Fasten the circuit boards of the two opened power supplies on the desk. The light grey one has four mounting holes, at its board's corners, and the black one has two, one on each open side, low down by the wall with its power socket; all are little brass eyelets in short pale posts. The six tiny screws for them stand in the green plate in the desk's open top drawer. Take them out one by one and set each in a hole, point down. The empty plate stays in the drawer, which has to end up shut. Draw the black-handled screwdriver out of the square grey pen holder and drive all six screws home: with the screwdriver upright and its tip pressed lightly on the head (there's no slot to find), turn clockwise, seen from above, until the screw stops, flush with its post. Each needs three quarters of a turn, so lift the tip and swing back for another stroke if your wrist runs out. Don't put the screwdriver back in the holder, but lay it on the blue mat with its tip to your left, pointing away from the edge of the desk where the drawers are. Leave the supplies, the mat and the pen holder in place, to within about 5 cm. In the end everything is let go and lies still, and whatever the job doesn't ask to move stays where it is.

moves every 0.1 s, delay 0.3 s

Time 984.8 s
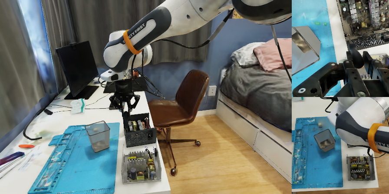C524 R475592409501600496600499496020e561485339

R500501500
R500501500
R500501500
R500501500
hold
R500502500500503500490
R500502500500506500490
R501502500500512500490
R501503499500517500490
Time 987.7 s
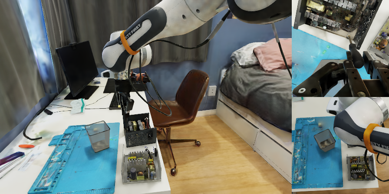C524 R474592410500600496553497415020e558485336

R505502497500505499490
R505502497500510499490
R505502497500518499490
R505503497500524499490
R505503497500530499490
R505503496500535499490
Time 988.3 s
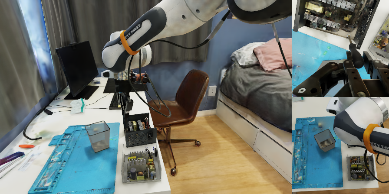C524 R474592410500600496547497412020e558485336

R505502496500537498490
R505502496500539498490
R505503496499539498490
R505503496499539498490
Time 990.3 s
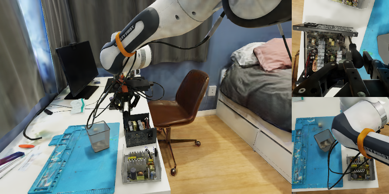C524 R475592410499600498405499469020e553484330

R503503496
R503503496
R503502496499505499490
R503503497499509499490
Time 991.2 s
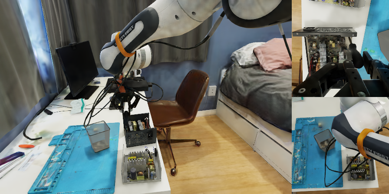C524 R475593410499600498402499482020e553484329

R502503498499538498490
R502503498498539498490
R502503498498539498490
R502503498498539498490
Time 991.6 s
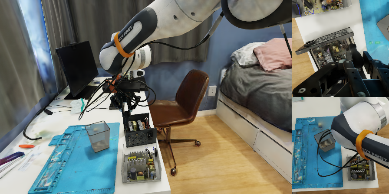C524 R475593410499600499402499518020e552484328

R501503498498539498490
R501503497498540497490
R501503497498540497490
R501503497498540497490
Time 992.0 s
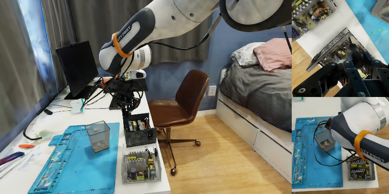C524 R475593410499600499417500556020e551485326

R501503498498539497490
R501503498498539497490
R501503498498539497490
R500503498498539497490
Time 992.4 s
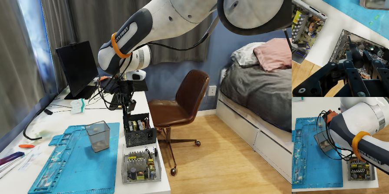C524 R475593410499600499443500582020e550485325

R500503498498540497490
R500503498498534497490
R500503498498527497490
R500502498498517498490
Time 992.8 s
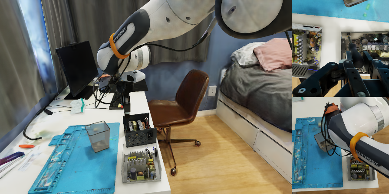C524 R476593410499600499480501598020e548486323

R500502499498509498490
R500503499498504498490
R500503499498502498490
R501503499498501498490
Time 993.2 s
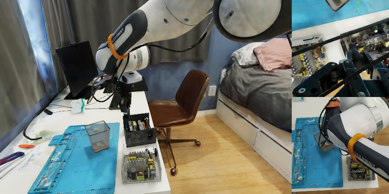C524 R476593409499600499512501599020e547486322

R501503499497500498490
R501503499497500498490
R501503499
R501503498
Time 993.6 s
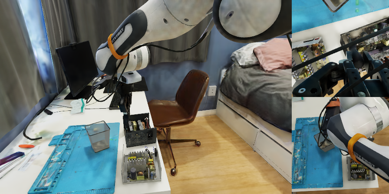C524 R476593409499600499515501599020e547486322

R501502498
R501502498
R502502498
R502502498
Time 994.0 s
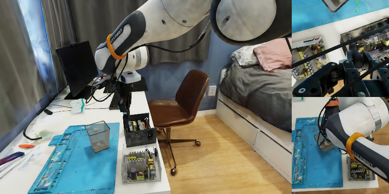C524 R475593410500600499515501599020e546487322

R502500498
R502497498
R502492498
R502487498
R501473499
R501458500
R506436500500498505490
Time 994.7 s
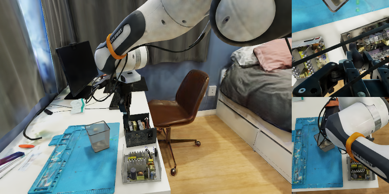C524 R475593409501600498515502599020e546487322

R512419499501496510490
R508419487501493516490
R503426472500490520490
R493452460500489519490
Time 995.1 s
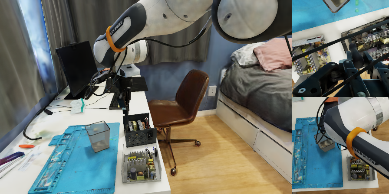C524 R475585410499600498515502599020e549485321

R482475454501490518490
R474493452501491517490
R479499462501492513490
R478500465501492513490
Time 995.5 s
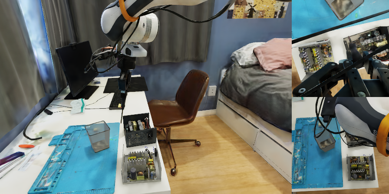C524 R473566406484599498510503599020e559475318

R477497467502493514490
R473494465502492515490
R479492470502493513490
R478491468502493513490
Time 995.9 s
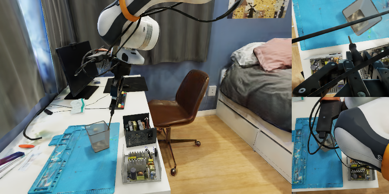C524 R465569395473596497505504600020e563471315

R476492468502493514490
R472493465503492515490
R479492471503493513490
R479497472503493513490
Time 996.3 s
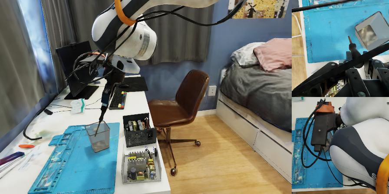C524 R456571386463593496500504600020e563471313

R478502474503493514490
R475507473504493515490
R481505481504494511490
R483514489504496507490
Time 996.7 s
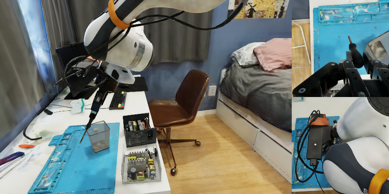C524 R448574377453588494495504600020e562471311

R483520496504497504490
R480527498504497504490
R481521501504498503490
R480523504504498503490
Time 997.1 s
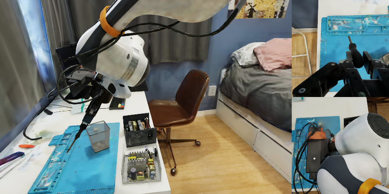C524 R442580369445583492492503600020e559473311

R479525506503498503490
R478529506503498504490
R481522508503498504490
R485517508504498503490
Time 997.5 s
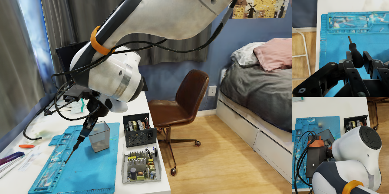C524 R439591367446584493491503600020e553478312

R487511508504498503490
R489504507504498504490
R490500506503498504490
R494499506503497504490
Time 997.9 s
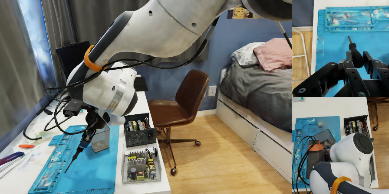C524 R436602367446584492491504600020e547483314

R498499506503497503490
R503501507504498503490
R507503506504498503490
R512507506504498503490
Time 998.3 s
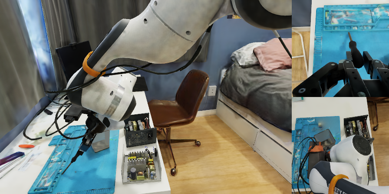C524 R436605368445583492491503600021e545486315

R516510505503498502490
R518515505503498501490
R519518505503498501490
R518520505504497501490
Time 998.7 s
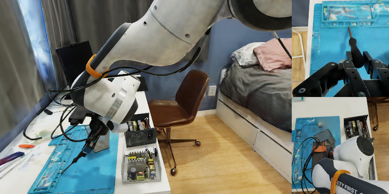C524 R438609369444582493491503600021e545486317

R517521504504497502490
R514519504504497502490
R511516504504498501490
R507509504504498501490
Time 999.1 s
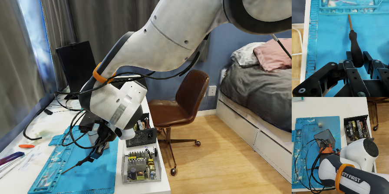C524 R444617369444582492492504600021e545488319

R504505503504498501490
R502502504504498502490
R501501504504497502490
R500499505504497502490
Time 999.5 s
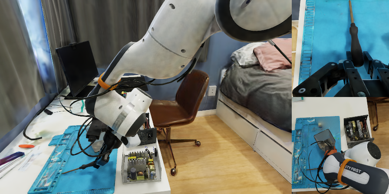C524 R448624369444583492492504600021e543491322

R499499505504498502490
R498499505504498502490
R497498505504498502490
R497498505504498501490
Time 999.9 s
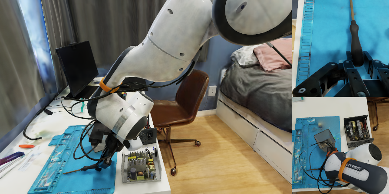C524 R449628369444583492491504600021e543492323

R496498506504498501490
R496496506504498501490
R496494506504498502490
R495493506504498502490
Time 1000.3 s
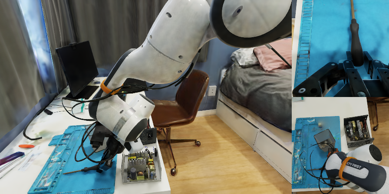C524 R450630369444582492491504600021e542493324

R495493506504498502490
R496493506504498501490
R496493506504498501490
R496493505503498501490
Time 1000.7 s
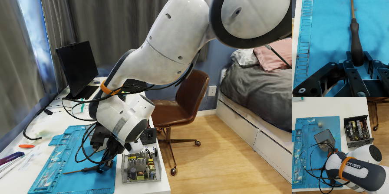C524 R450630369444582492491503600020e542493324

R496494503
R498495502
R499497500
R501498499
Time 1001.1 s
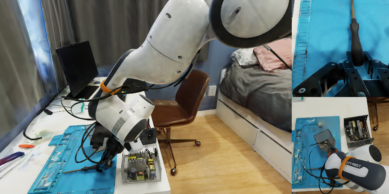C524 R449629370443582494490501600020e542493324

R501498498
R501498499
R501498499
R501498499
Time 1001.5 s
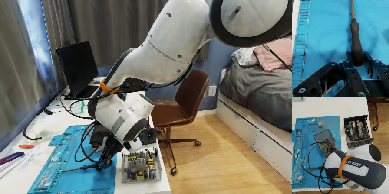C524 R448629371443582494490500599020e542493325

R501498499
R501498499
R501498499
R502499499
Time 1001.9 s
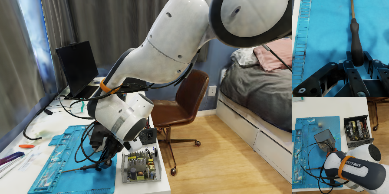C524 R448629371443582494489499599020e543493325

R502499499
R502500499
R502500499
R502500499
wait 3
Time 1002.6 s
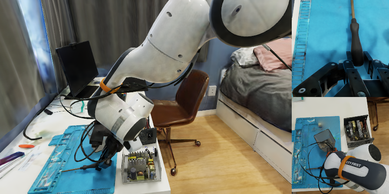C524 R448628371443582494489500599020e543493325

hold
R500500500500500500514
R500500500500500500508
R500500500500500500508
